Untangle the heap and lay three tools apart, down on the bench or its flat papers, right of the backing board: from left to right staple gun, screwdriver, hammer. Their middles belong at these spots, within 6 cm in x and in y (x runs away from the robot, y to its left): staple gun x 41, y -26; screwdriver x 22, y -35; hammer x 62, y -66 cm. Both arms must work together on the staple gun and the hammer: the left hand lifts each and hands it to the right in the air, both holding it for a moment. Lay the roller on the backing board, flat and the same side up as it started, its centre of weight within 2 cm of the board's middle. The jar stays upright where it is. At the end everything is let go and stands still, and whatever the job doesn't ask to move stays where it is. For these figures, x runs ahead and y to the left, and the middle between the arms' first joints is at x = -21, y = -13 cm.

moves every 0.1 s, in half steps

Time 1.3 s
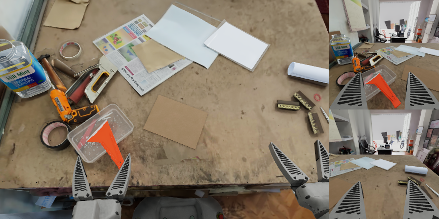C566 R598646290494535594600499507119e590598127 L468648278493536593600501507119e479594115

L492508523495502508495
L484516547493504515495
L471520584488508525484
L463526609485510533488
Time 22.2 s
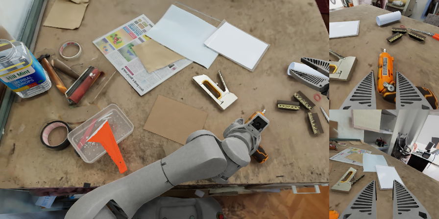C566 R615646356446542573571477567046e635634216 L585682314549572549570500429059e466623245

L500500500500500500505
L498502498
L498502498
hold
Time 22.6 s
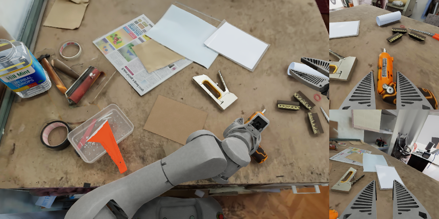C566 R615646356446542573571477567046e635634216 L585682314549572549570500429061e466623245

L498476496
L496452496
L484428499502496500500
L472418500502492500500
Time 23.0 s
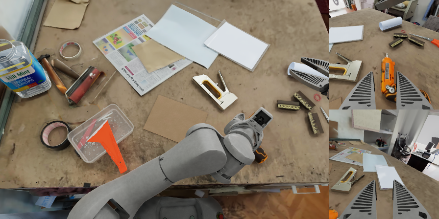C566 R615646356446542573571477567046e635634216 L581670314548572551572501431061e465623245

L437448515506480497500e465500487
L405482532510470497500e434504468
L374500547510462497494
L374504547510462497494
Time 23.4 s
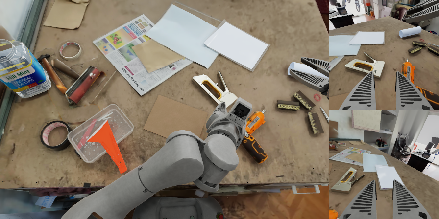C566 R615646356446542573571477567046e635634216 L561664324537566566586503449057e458627237

L381514534508462497493
L383512532508462497500
L383510532508462495495
L381508534506462495500
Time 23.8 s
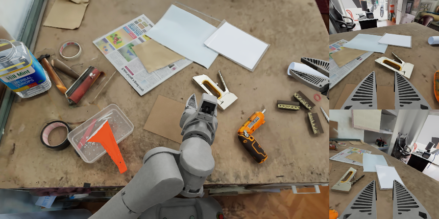C566 R615646356446542573571477567046e635634216 L540664332521560577596504471050e455633224

L377508536504462496495e509528441
L383510532504462496500
L389512527502464496500
L379512530500462498500e543528462
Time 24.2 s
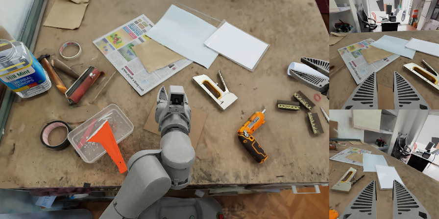C566 R615646356446542573571477567046e635634216 L509663341496555583600503503045e458638214

L379512526498460498500e559528471
L390518521496462496500
L386514522496462496500
L382512524494462496500
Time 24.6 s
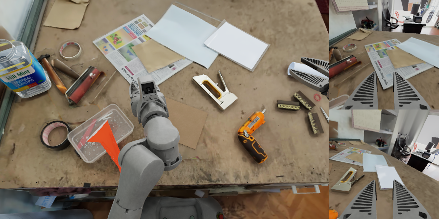C566 R615646356446542573571477567046e635634216 L483665347474557578595502531045e468642212

L384510524494462496500
L386508524494462496500
L385510526494462496500
L387510531494462496500
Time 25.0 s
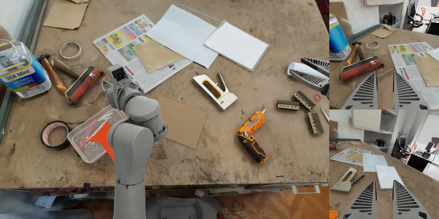C566 R615646356446542573571477567046e635634216 L456668351454560565583502556045e478641220

L389514535497462494500
L390520537497462492500
L395524535497462494500e523458580
L404524538497464494500e515448586
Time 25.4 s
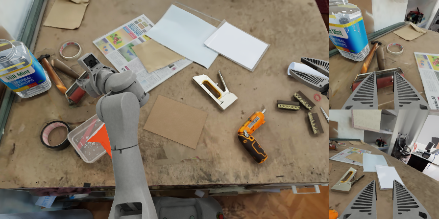C566 R615646356446542573571477567046e635634216 L433673356441564549565502576045e481635232

L443518537499476492500
L459506529501484494500
L477500514500492498500
L488496503e507492511
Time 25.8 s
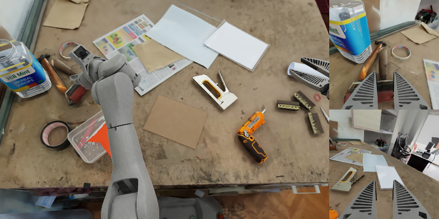C566 R615646356446542573571477567046e635634216 L423676361438566541555500583045e481628242

L494498497e510498503
L508502503
hold
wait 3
L492514505
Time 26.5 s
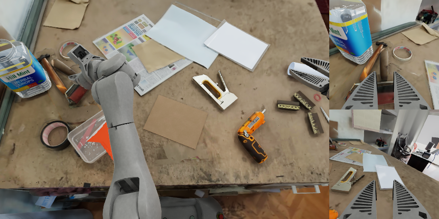C566 R615646356446542573571477567046e635634216 L423676361438566541555500583045e481628243

L479528512
L467536515
L462538519
L469528513e489486515
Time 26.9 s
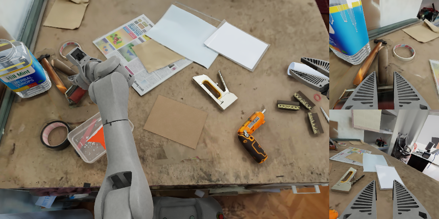C566 R615646356446542573571477567046e635634216 L418684364438567541555500583045e477626245

L475518508e497488512
L491512511
L489510509
L490506503500498500460
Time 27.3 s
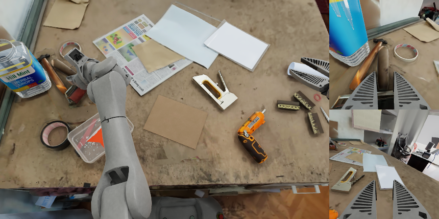C566 R615646356446542573571477567046e635634216 L416686366438567541555500583045e476625246

L492502499500498500460
L496500500500500500472
L496500500500500500472
L496500500500500500472
L496484500
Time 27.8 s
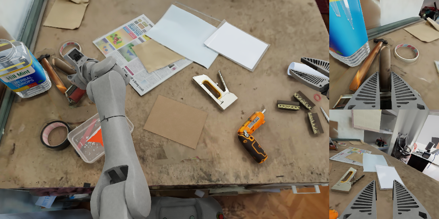C566 R615646356446542573571477567046e635634216 L416686366438567541555500583030e476624247

L498470500
L508442503
L519424508
L519428510
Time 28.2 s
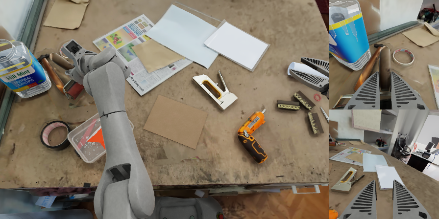C566 R615646356446542573571477567046e635634216 L418676366438567540555500584030e478623248

L517442510
L509466507e521490510
L504482504e518494506
L504492504
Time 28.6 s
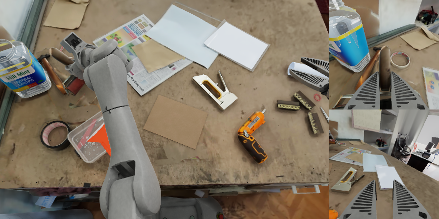C566 R615646356446542573571477567046e635634216 L420671367438567541555500583030e481622250

L502492504
L498494502
L496496500
L498496500
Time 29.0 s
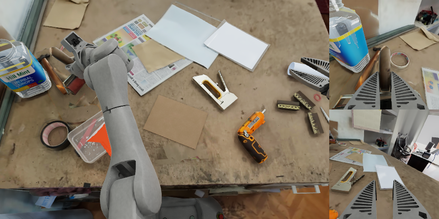C566 R615646356446542573571477567046e635634216 L420671367438567541555500583030e482622249

hold
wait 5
L523498494500506500490
L543496490500514500490
L582502479498528500490
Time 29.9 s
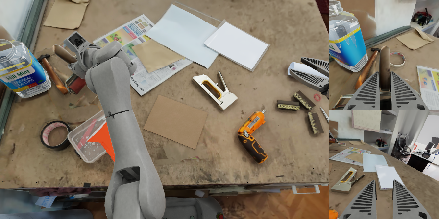C566 R615646356446542573571477567046e635634216 L425668367440566546561500580030e484625246

L607504469498536500490
L624510462498540500490
L622510458496540500490
L622512456496540498490
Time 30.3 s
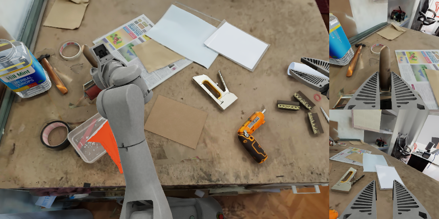C566 R615646356446542573571477567046e635634216 L450666361455566561580500559030e489634233

L620510458498538498490
L616512454498536500490
L617514452496536500490
L617518450496536500490
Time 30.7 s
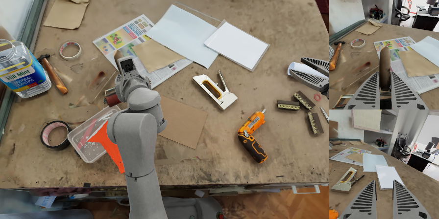C566 R615646356446542573571477567046e635634216 L472666355471566569592500539030e490639224

L615518450498534502490e462522449
L603524445498530504490
L599526442498528504490
L605528441498528502490
